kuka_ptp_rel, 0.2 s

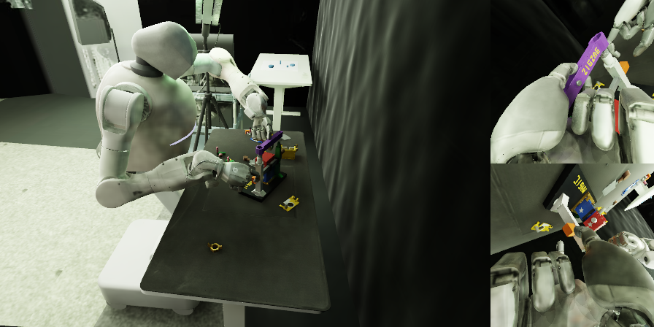R joints -2 -22 81 121 -133 19 -29, 418 -138 135, 36 52 -77, -84 55 -2, 36, tips -54 -73 197, -51 -116 196, -28 -80 96, -7 -84 89, 10 -90 78. L joints 98 -40 -18 90 41 -13 -28, 490 -10 241, 9 -100 -2, -2 2 -100, 24, tips -43 77 194, -42 110 194, -25 77 97, -6 79 93, 13 85 83. Camera 473 -1095 816, -6 84 -53, 100 7 0

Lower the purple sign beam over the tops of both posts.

R: GRIP(37.3)
L: PTP_REL {A1 -0.28, A2 0.11, A3 -0.05, A4 -0.21, A5 -0.06, A6 0.25, A7 0.19}
L: GRIP(0.0)
